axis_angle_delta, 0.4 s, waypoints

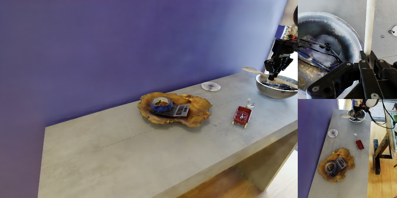R 430 -49 124, -2 -1 -100, 25 97 -2, 9. Camera 136 757 436, 74 -41 -54, -50 -87 -2

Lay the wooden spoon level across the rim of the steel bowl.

position: -0.9 -6.8 -0.1; rotation: 0.59 -0.52 0.61 1.6; gripper: 0.0
